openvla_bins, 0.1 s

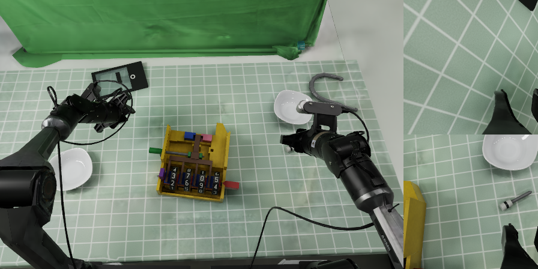R 251 10 733, 0 -9 100, 100 9 1, 25. L -230 -65 901, 34 -5 94, 69 -67 -28, 29. Camera 860, 0 -44 -90

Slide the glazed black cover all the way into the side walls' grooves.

134 132 125 131 130 127 64 126 125 130 130 123 132 78
